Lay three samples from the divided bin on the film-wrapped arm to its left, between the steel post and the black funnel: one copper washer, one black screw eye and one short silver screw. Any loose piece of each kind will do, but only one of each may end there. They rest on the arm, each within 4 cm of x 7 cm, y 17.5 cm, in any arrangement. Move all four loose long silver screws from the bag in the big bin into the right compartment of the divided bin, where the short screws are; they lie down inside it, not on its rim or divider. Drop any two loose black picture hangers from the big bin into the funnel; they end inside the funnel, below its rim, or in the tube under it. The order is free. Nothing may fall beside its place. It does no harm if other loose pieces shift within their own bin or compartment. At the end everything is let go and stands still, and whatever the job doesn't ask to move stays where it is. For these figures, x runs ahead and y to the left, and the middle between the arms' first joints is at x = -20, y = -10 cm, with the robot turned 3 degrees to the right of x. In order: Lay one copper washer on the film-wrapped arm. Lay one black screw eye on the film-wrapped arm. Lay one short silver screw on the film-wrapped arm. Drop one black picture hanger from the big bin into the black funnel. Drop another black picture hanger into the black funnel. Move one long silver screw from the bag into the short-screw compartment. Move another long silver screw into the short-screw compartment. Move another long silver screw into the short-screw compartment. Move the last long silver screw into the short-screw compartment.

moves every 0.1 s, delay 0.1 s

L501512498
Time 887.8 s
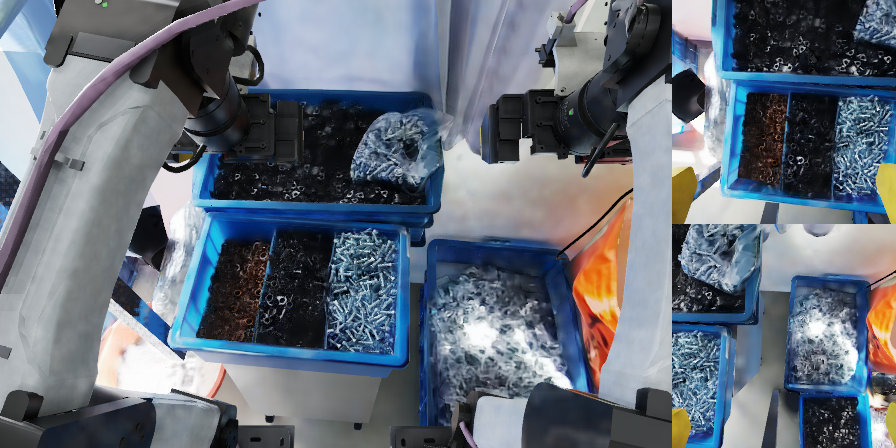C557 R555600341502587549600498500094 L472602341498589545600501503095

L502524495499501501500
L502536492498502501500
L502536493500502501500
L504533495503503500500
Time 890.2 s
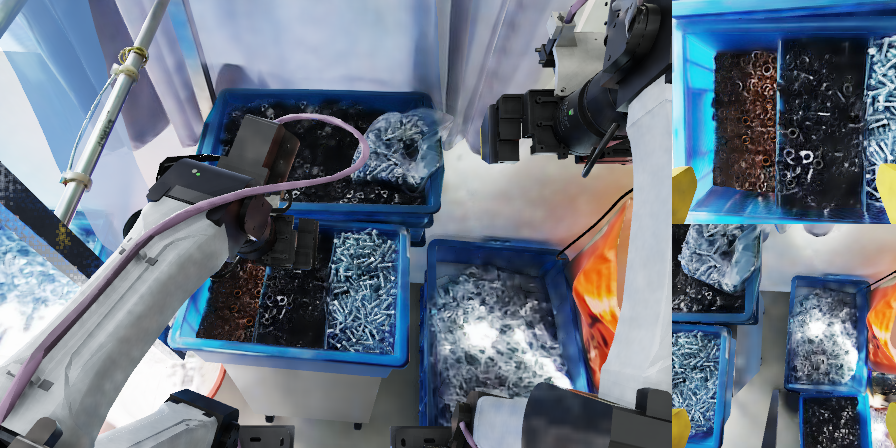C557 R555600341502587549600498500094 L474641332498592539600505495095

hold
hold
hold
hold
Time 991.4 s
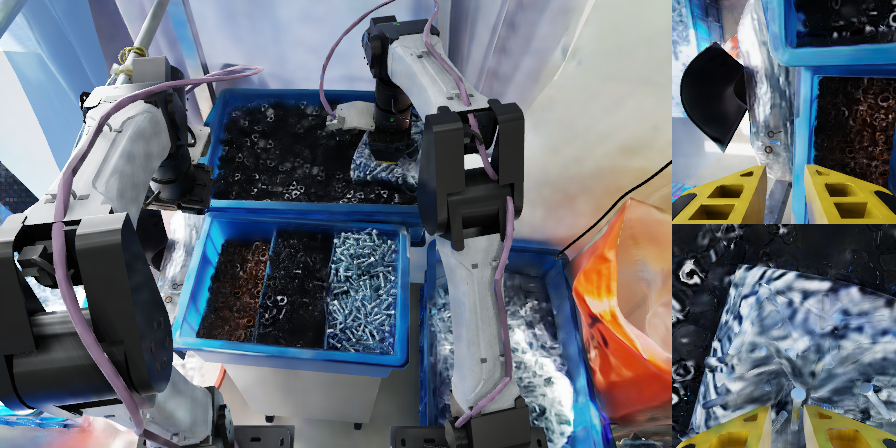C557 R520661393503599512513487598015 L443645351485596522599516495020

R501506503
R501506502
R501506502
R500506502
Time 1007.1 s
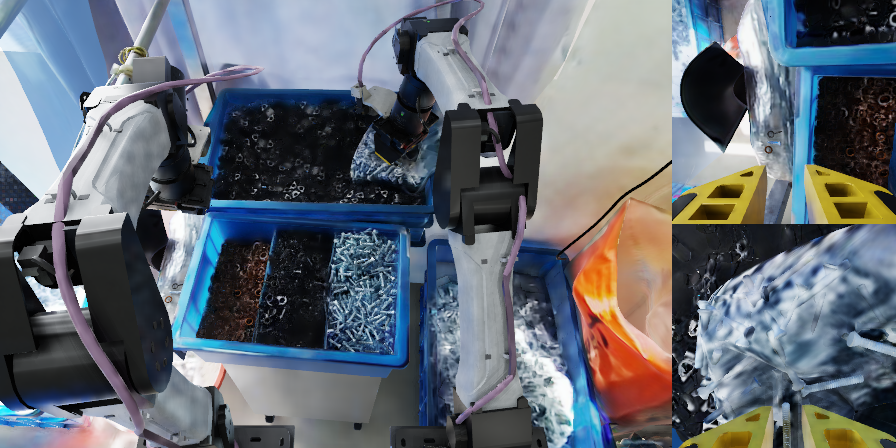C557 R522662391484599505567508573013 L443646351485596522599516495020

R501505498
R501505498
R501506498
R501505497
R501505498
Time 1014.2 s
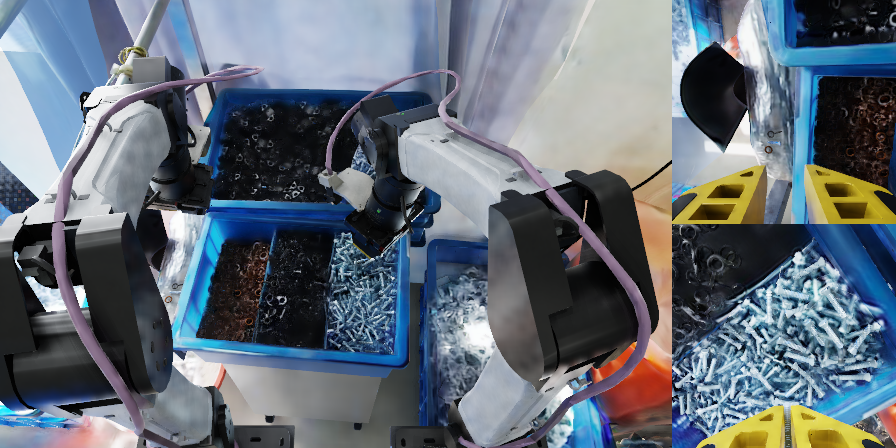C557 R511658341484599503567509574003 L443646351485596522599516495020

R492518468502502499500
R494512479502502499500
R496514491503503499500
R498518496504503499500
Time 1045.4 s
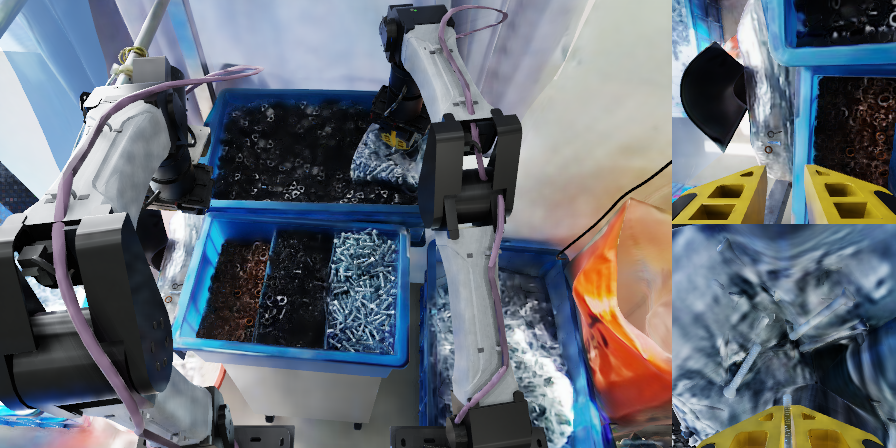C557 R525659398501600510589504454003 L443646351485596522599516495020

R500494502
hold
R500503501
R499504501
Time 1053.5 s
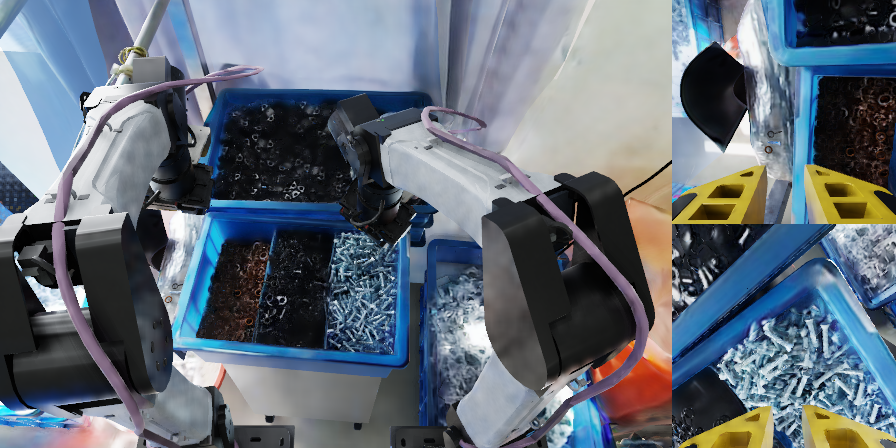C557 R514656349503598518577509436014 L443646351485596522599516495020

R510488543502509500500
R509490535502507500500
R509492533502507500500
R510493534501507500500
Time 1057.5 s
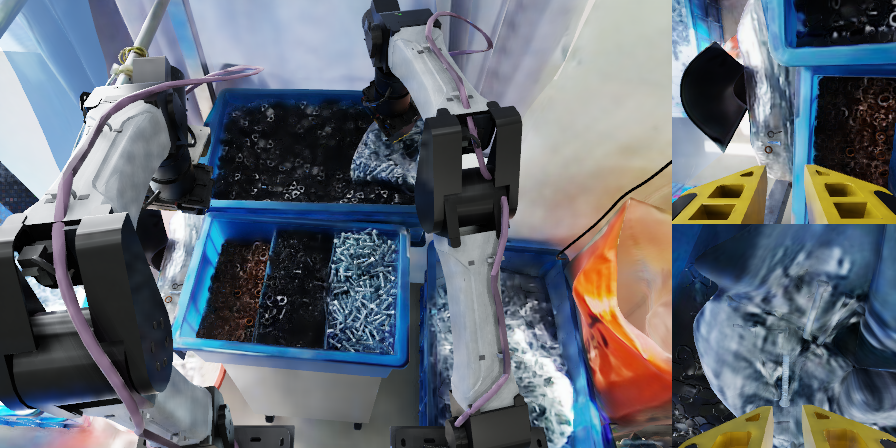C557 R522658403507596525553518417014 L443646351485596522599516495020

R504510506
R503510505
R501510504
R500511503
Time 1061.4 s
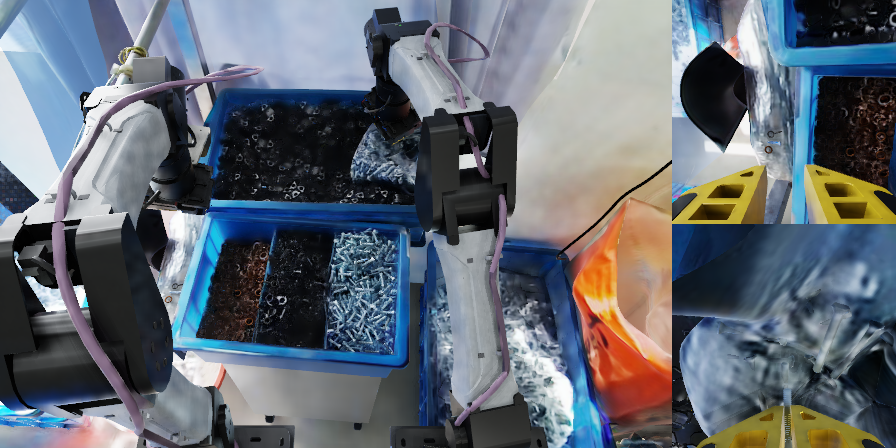C557 R523662405508596525552517417003 L443646351485596522599516495020

R498474495
R498479497
R497479499
R497479501503500501500
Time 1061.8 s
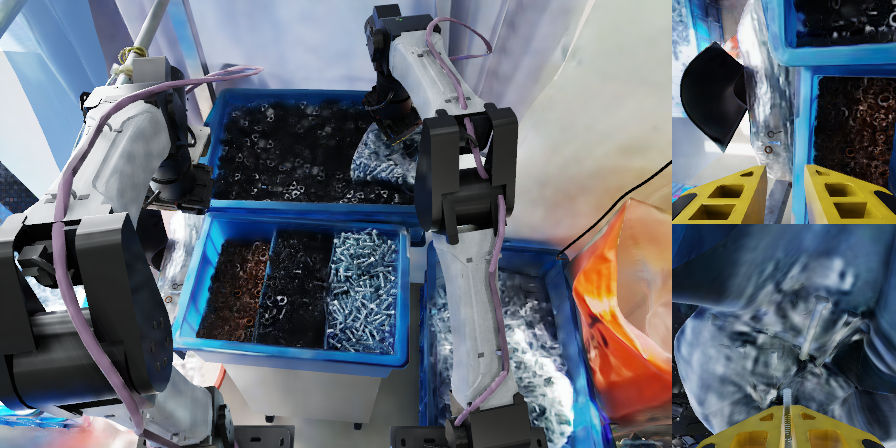C557 R523659403508597523552516416003 L443646351485596522599516495020

R498481502503500501500
R499486500
R500490499
R499492500
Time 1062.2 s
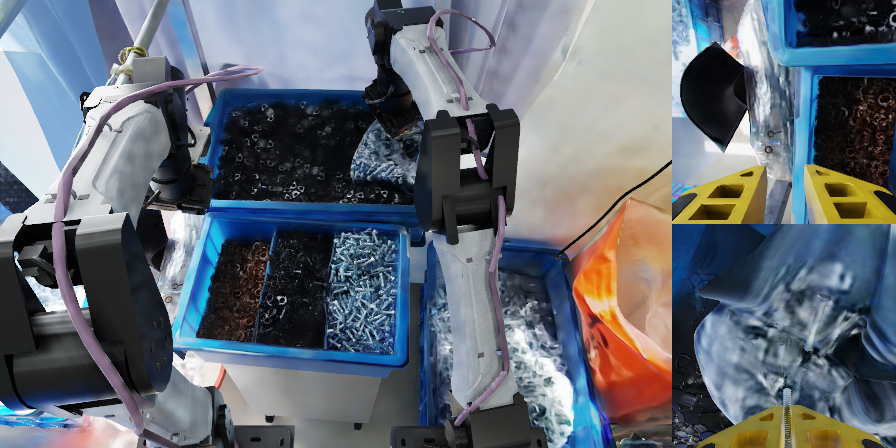C557 R523657403508597524552516416003 L443646351485596522599516495020

R499492501
R500492502
R500493502
R500494501
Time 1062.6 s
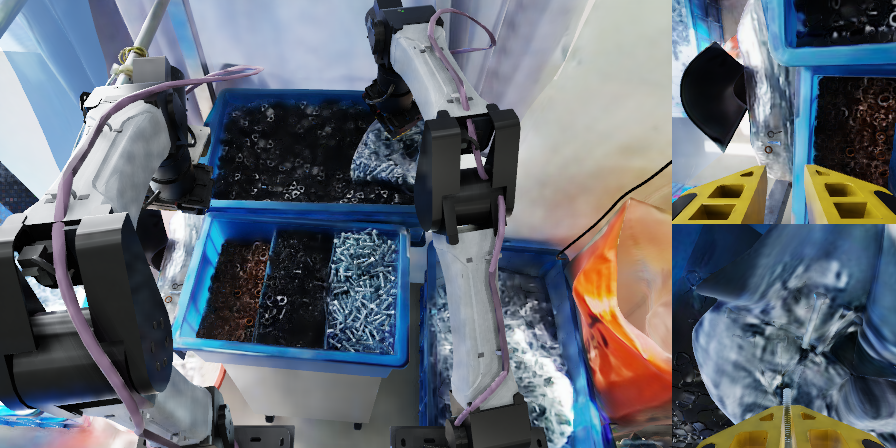C557 R523657403508597524552517416003 L443646351485596522599516495020

R500494501
R500496501
hold
R500503501
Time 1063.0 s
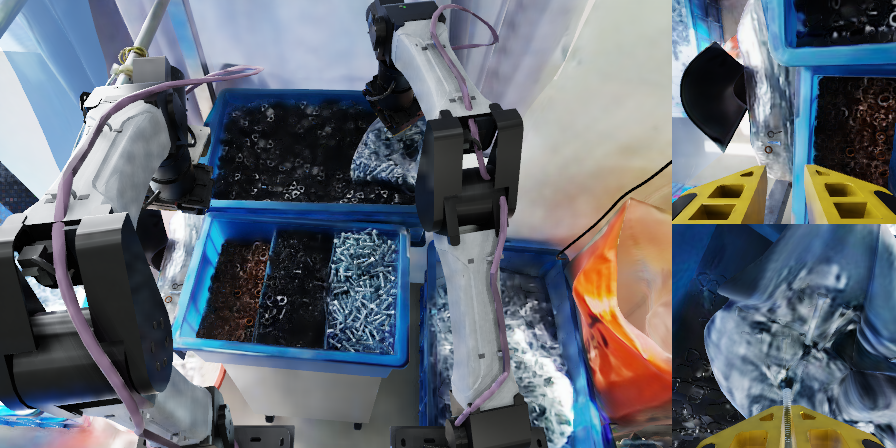C557 R523655404507596526552518417003 L443646351485596522599516495020

R500504501
R500503501
R500503501
R500503501
R500503501
R500503501
R500503501
R500503501
R498502489
R497502477
R496500463
R492489460503500501500
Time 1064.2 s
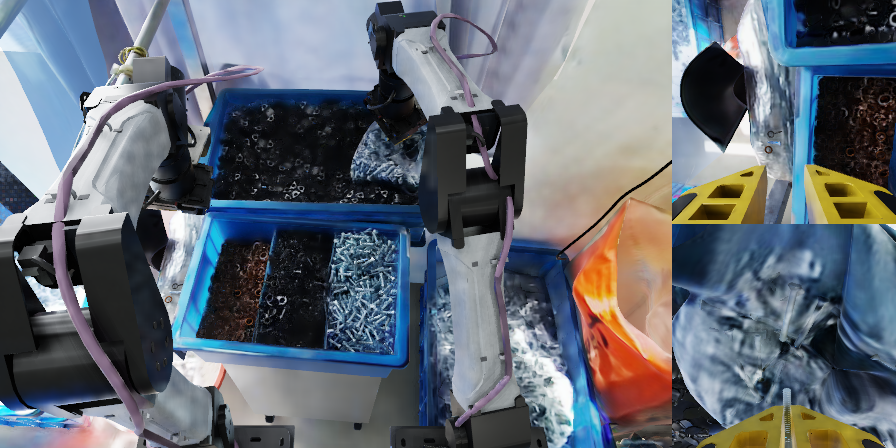C557 R524659396508598520552513415003 L443646351485596522599516495020

R489483467506500501500
R489485467506500501500
R491491465505500500500
R493497459
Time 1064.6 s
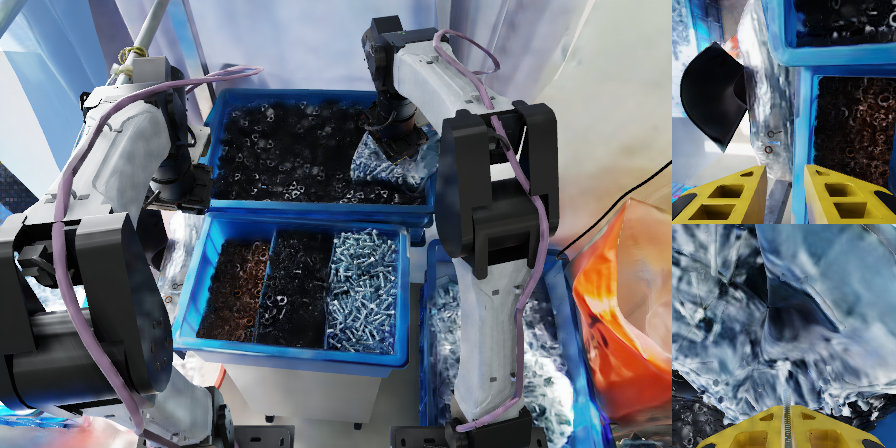C557 R521654384507597524552517416003 L443646351485596522599516495020

R494498458
R494497458
R495498458
R495500457
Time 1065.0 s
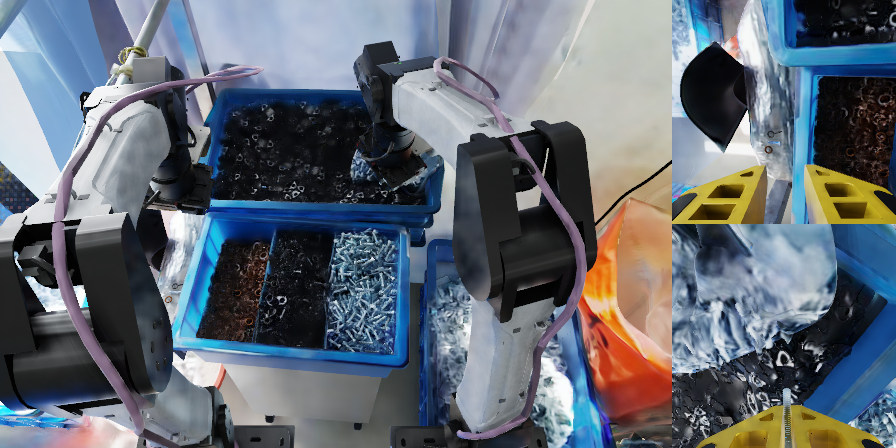C557 R519654368506597525552518417003 L443646351485596522599516495020

R496503457
R496505456
R497507455
R497508455
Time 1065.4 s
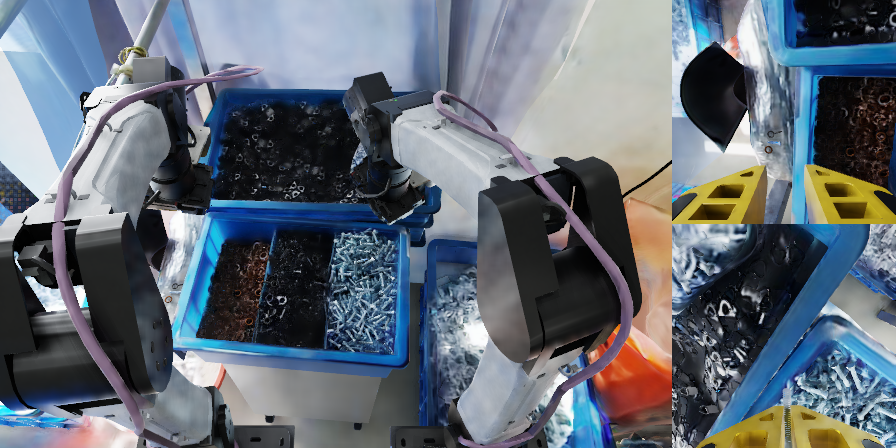C557 R517655353506597526553519417003 L443646351485596522599516495020

R498509455
R498510456
R499511456
R499512456500502498500
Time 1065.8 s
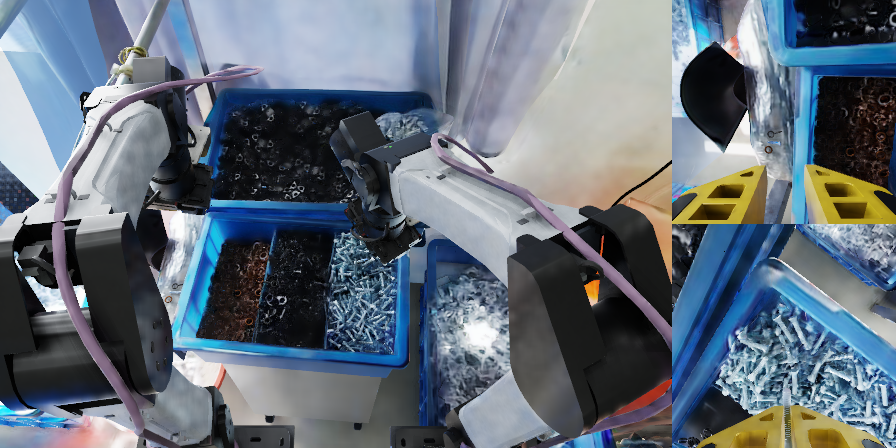C557 R515657341505596526553519418003 L443646351485596522599516495020

R500515455500502498500
R501517456500503497500
R502518460500503497500
R505513475500503497500
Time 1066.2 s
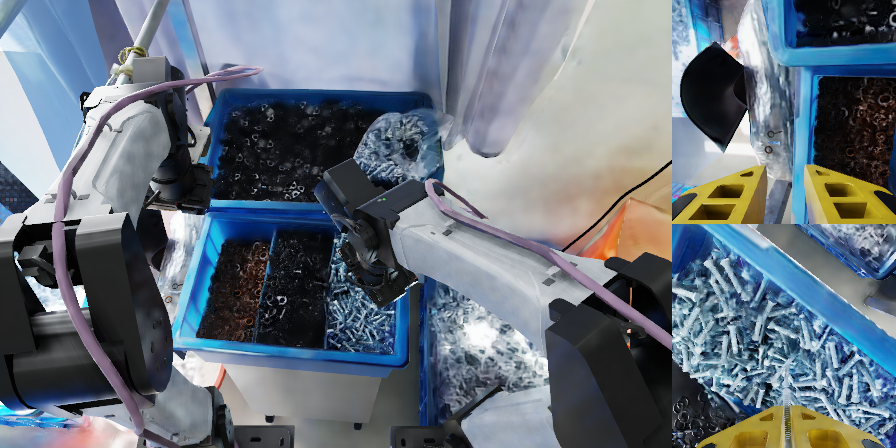C557 R513661326505596526554519418003 L443646351485596522599516495020

R507516483500503497500
R507518488501503497500
R507522486500502497500
R506520488500501497500
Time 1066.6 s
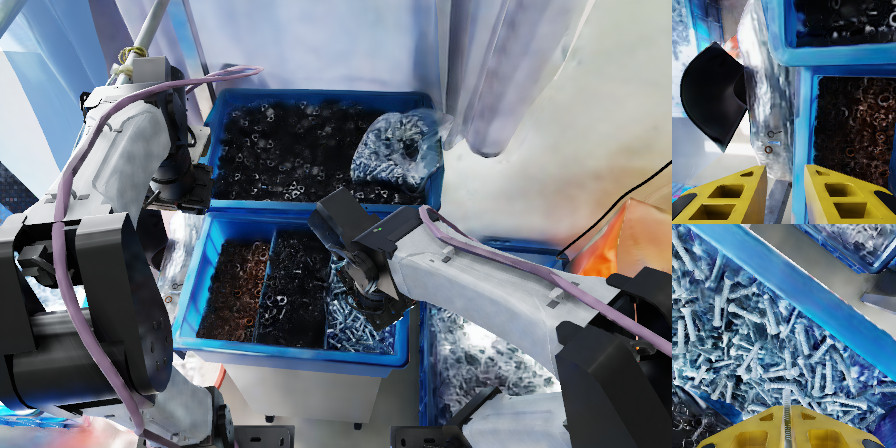C557 R513666322506597525552519417003 L443646351485596522599516495020

R506514493501501497500
R505512495501500497500
R506512495501500497500
R507514493500500496500
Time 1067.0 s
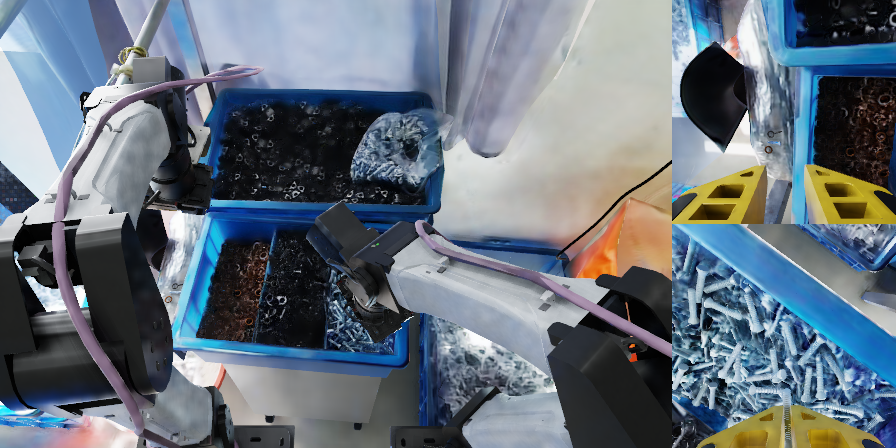C557 R513668322505596527551521417003 L443646351485596522599516495020

R508516493499500496500
R508516493499500496500
R508515493499500495500
R508512493499500495500
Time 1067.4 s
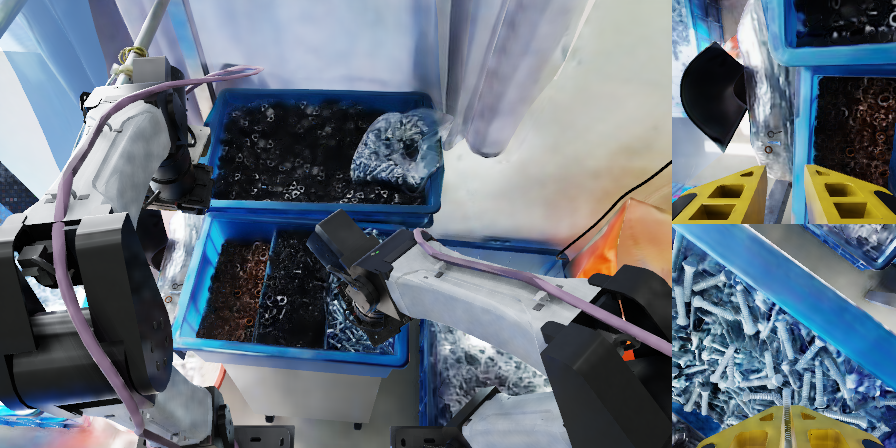C557 R513671321504596527551521417003 L443646351485596522599516495020

R508509494499500495500
R509508494499500495500
R510508493498500495500
R510509493498499495500
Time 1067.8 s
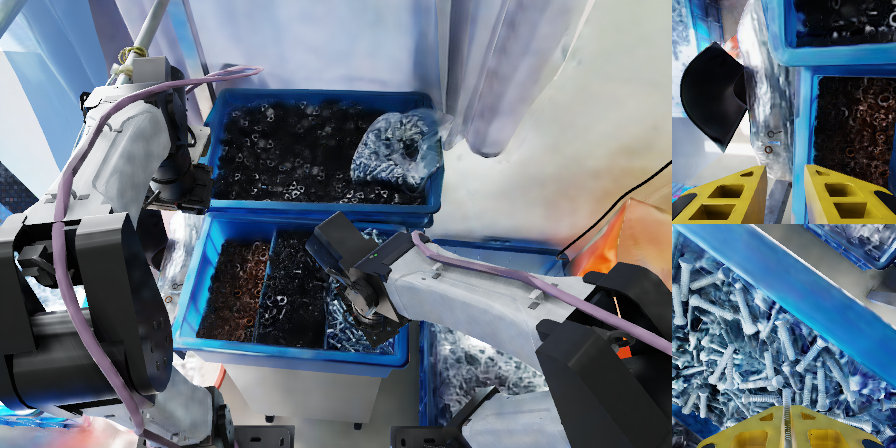C557 R513671321505596528551522417003 L443646351485596522599516495020

R509507494498499496500
R506504496499499497500
R503501498
hold
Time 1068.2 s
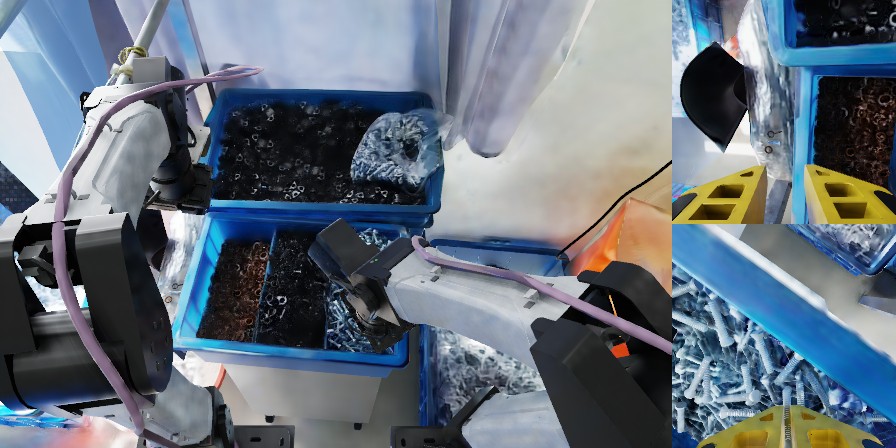C557 R515673320508596527551519416003 L443646351485596522599516495020

hold
hold
hold
R500500499499500500520
R500500499499500500520
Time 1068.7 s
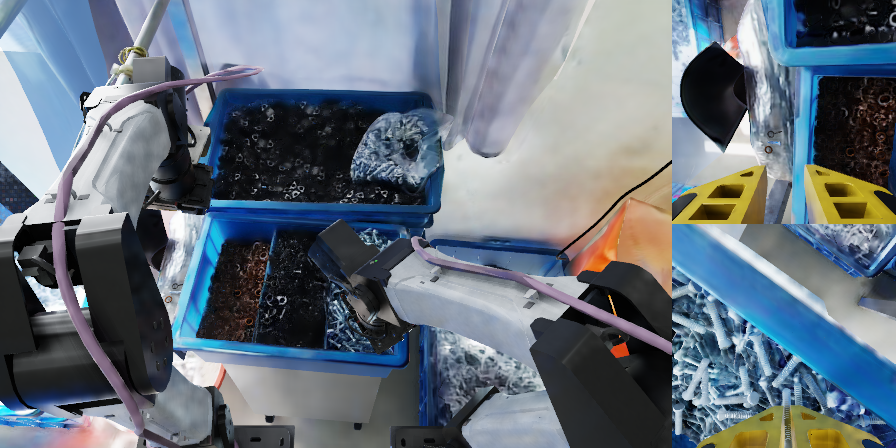C557 R515673320508596527552519416009 L443646351485596522599516495020

R500500499499500500512
hold
hold
hold
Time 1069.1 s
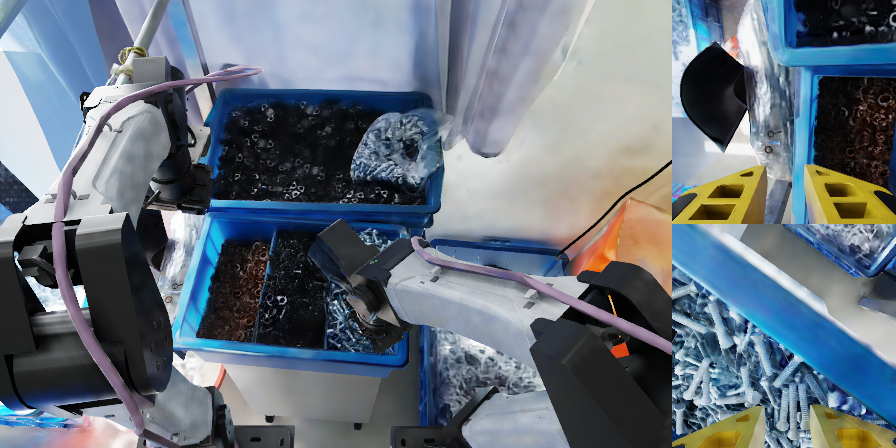C557 R515673320508596527552519417021 L443646351485596522599516495020

R499491502
R499483503
R499468508
R497456512
R497448516
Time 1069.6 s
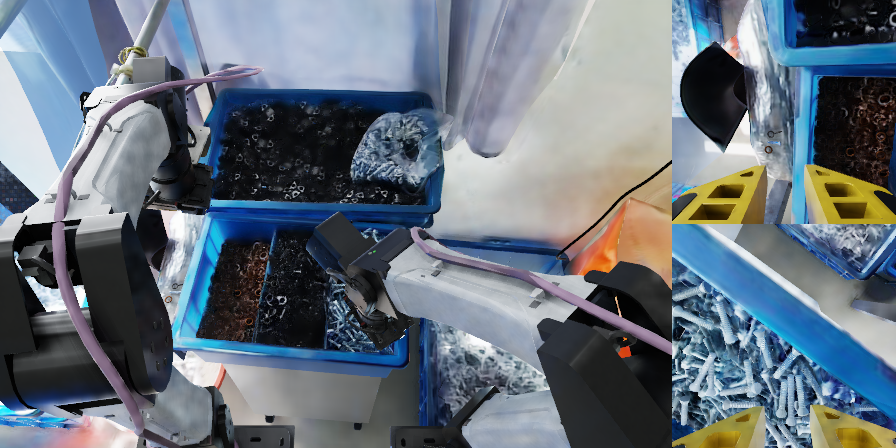C557 R515667321509596526552517417021 L443646351485596522599516495020

R499447515
R501448513
R501449512
R502466506
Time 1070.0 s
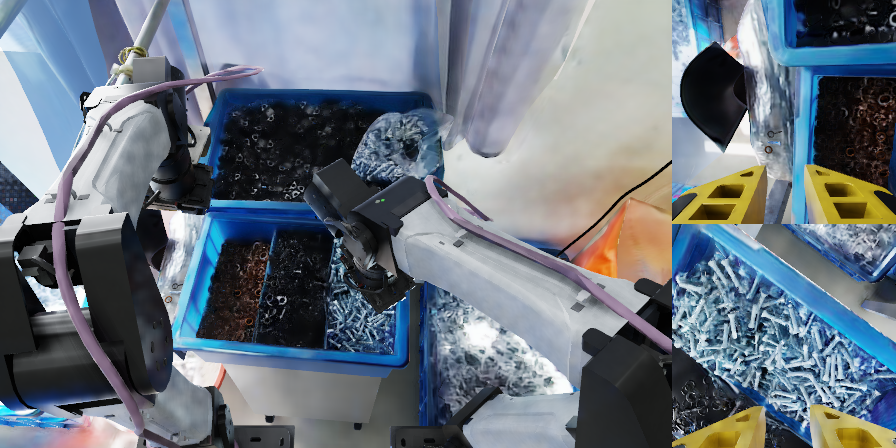C557 R513649328507596529552521417021 L443646351485596522599516495020

R502484501
R503498496497500499500
R501500498
R498498501
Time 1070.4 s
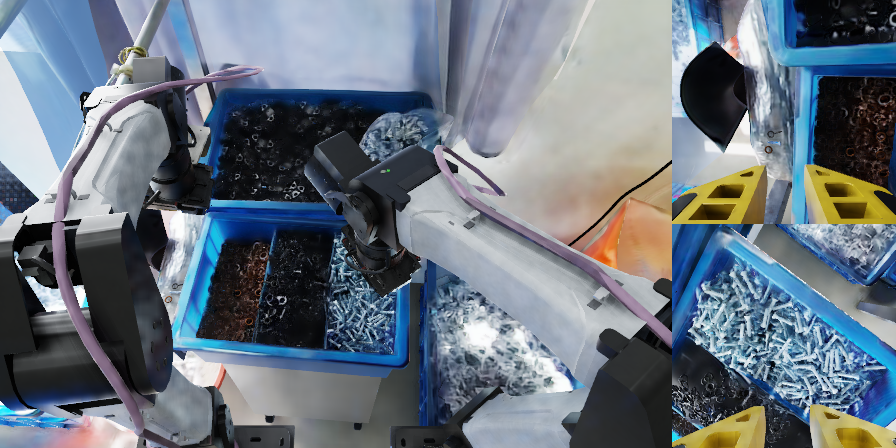C557 R514646328509596526553517417021 L443646351485596522599516495020

R498498502
R498498503
R498498503
R498498503
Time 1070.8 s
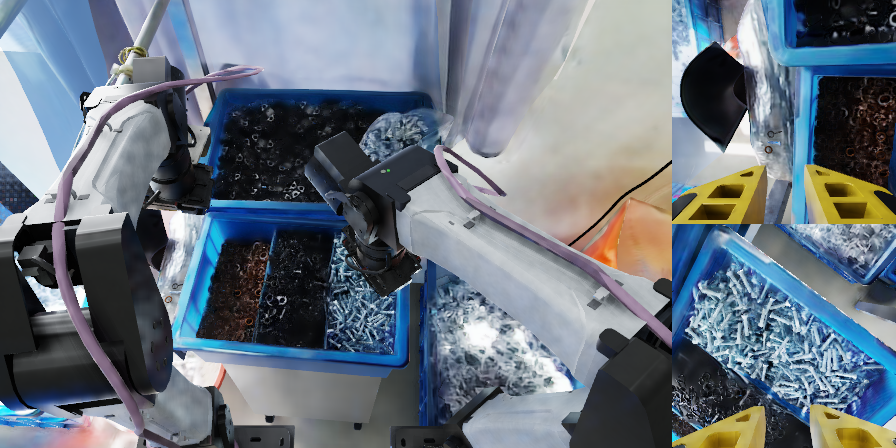C557 R514646327509596526552517417021 L443646351485596522599516495020

R498498503
R498498503
R498498502
R499499502
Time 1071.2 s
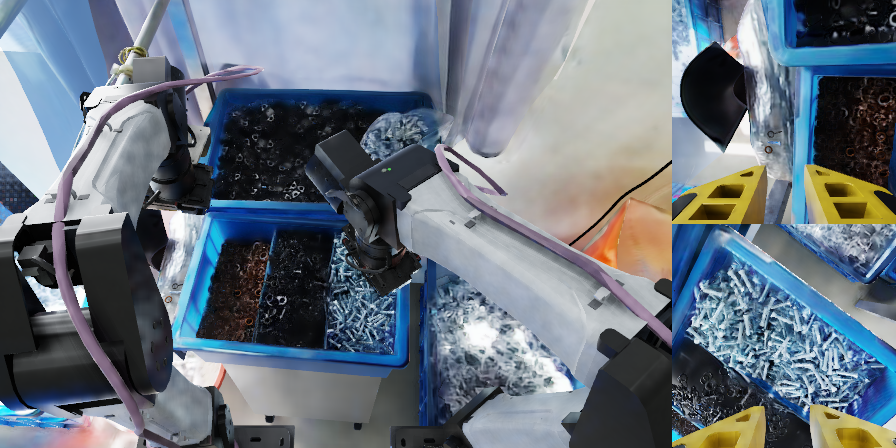C557 R514645328508596526552518417021 L443646351485596522599516495020

hold
hold
hold
hold
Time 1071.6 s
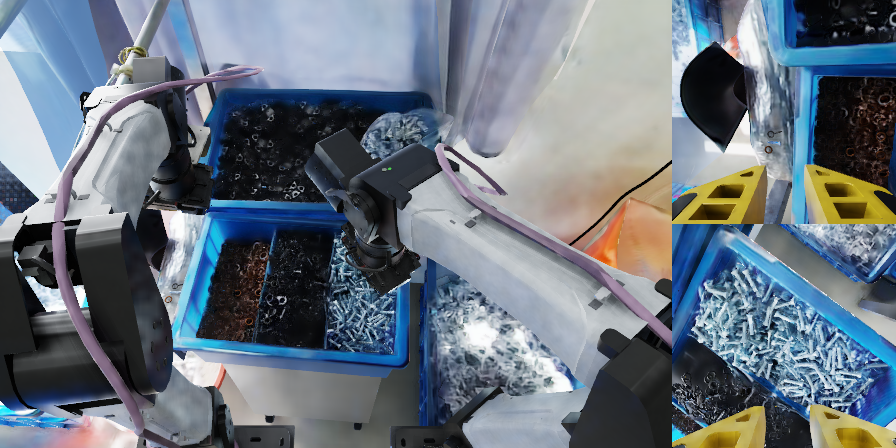C557 R514645328508596527552519417021 L443646351485596522599516495020

hold
hold
hold
hold
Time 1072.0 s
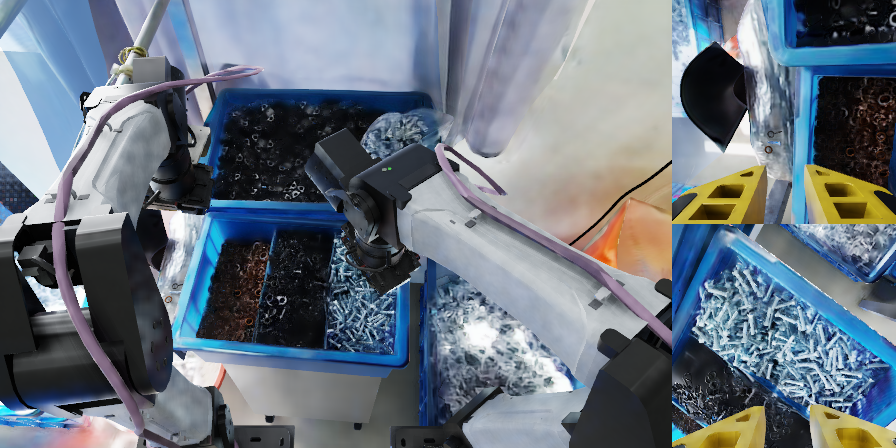C557 R514645328508596527552519417021 L443646351485596522599516495020

hold
hold
hold
hold
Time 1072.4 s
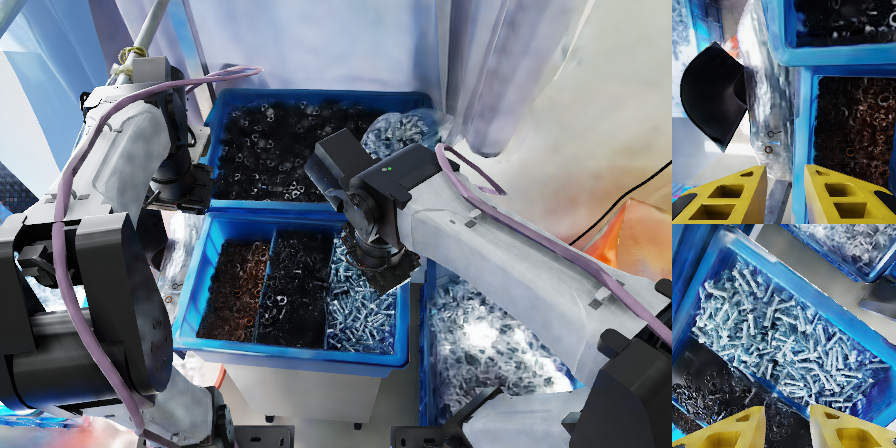C557 R514645328508596527552519417021 L443646351485596522599516495020

hold
hold
hold
hold
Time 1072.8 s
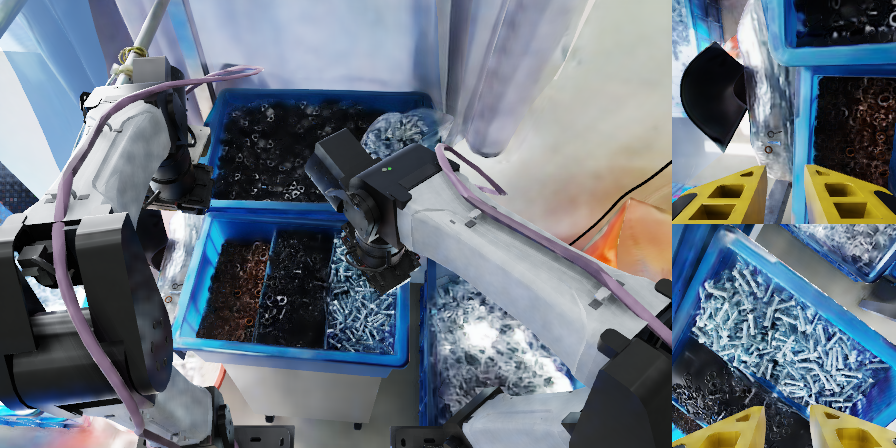C557 R514645328508596527552519417021 L443646351485596522599516495020

done
